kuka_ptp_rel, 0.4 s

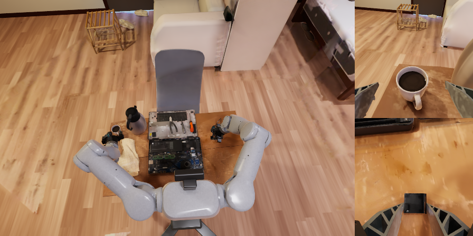R joints 10 -60 -72 -69 74 -8 37, 456 -234 12, 5 34 -94, 99 -13 0, 26. L joints 151 44 -79 -96 -146 -42 0, 490 475 119, 84 19 -50, 23 -97 2, 82. Camera -90 40 1285, 50 -1 -87, -6 -100 -2

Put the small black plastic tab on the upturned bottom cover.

R: PTP_REL {A1 0.95, A2 0.01, A3 -0.09, A4 -0.63, A5 0.08, A6 0.58, A7 0.40}
R: GRIP(0.0)
L: GRIP(82.6)
